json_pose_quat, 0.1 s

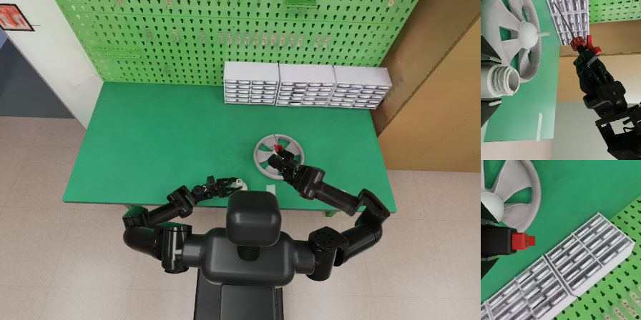R 536 -164 228, 88 16 -44, 44 -61 66, 26. L 398 44 137, 36 -93 -10, -93 -36 -1, 35. Camera -151 36 1397, 48 1 -88, 5 -100 2
{"right": {"position": [0.536, -0.164, 0.228], "rotation": [0.169, 0.744, 0.409, 0.500], "gripper": 0.026}, "left": {"position": [0.398, 0.044, 0.137], "rotation": [0.374, 0.610, -0.422, 0.556], "gripper": 0.035}}

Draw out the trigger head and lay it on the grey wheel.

{"right": {"position": [0.545, -0.205, 0.177], "rotation": [0.075, 0.791, 0.229, 0.562], "gripper": 0.000}, "left": {"position": [0.399, 0.046, 0.135], "rotation": [0.372, 0.613, -0.422, 0.555], "gripper": 0.000}}
